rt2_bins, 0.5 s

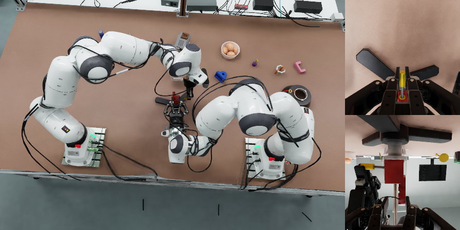R 230 12 145, 100 8 0, -8 100 1, 38. L 273 -64 85, -27 -4 -96, -95 -13 27, 12. Camera -302 10 1276, 36 1 -93, 6 -100 1

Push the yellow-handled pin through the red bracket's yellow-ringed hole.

0 128 128 128 129 127 128 255 128 129 128 129 128 128 255
